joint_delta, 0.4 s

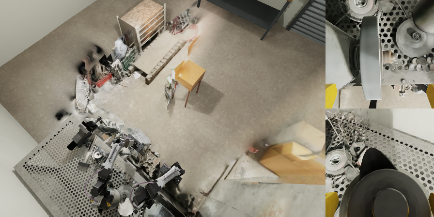R joints 19 101 102 -38 -7 -6, 472 -41 303, 70 39 -59, 49 -87 0, 94. L joints -17 77 98 -84 -6 -13, 273 170 313, 47 -2 -88, -3 -100 0, 94. Camera 78 199 1639, -31 -25 -92, -63 78 0

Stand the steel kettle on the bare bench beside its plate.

R499503487500514511460
